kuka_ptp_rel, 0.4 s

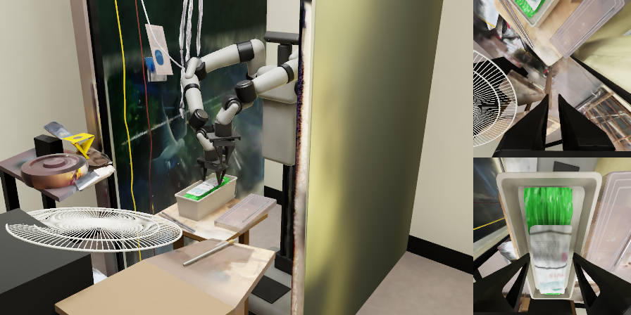R joints -72 31 -90 -91 -41 -37 -51, 366 -58 104, 0 -1 -100, -16 99 -1, 73. L joints -92 28 -88 -56 12 -16 -74, 536 166 288, 0 1 -100, -83 56 0, 16. Camera 1645 1198 853, -71 -62 -34, -66 75 0

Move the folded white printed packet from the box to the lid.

R: PTP_REL {A1 0.54, A2 -0.27, A3 -0.19, A4 0.43, A5 -0.63, A6 0.25, A7 0.39}
R: GRIP(73.8)
L: GRIP(16.5)
